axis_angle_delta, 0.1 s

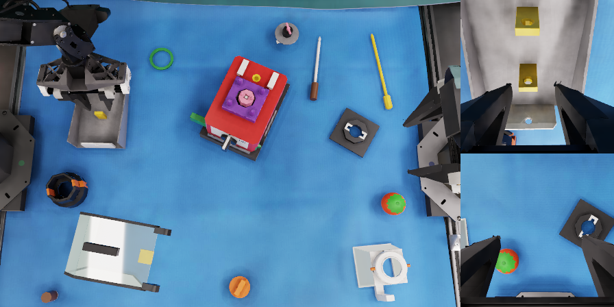R -11 -267 227, 0 50 -87, 100 1 0, 64. L 108 248 54, -23 -2 -97, 3 -100 1, 33. Camera -153 3 790, 22 -1 -97, 1 -100 1

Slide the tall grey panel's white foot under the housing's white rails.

right gripper: 6.5
left position: -0.7 0.4 -1.5; rotation: 0.51 0.42 -0.75 1.3; gripper: 3.4
